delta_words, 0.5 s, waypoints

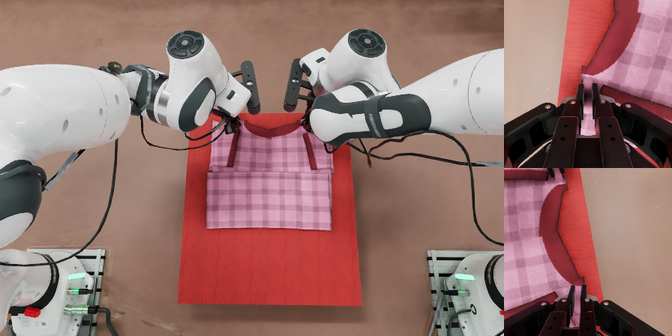R 126 936 449, -21 98 4, 19 0 98, 11. L -59 933 449, 21 98 3, 15 0 -99, 11. Camera 1033, -2 95 32, 100 2 0

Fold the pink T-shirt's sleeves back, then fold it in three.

R up 60 near 12 tipaway 8 ccw 1 tipleft 3 close 11 L up 57 near 12 tipaway 8 cw 1 tipright 2 close 11
